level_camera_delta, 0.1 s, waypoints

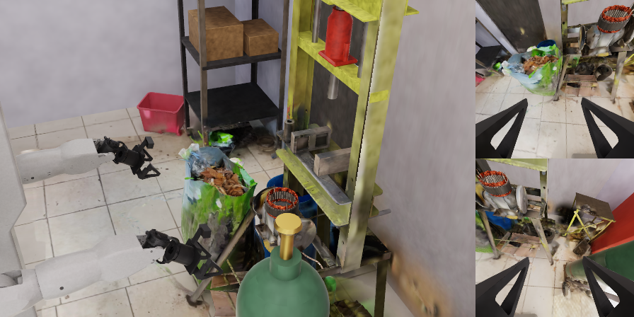R -74 1206 1200, 76 60 25, 42 -15 -90, 89. L -322 1220 1731, 67 62 39, 39 15 -91, 89. Base. Camera 2160, 0 56 83, 100 0 0

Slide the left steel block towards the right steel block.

B519501499
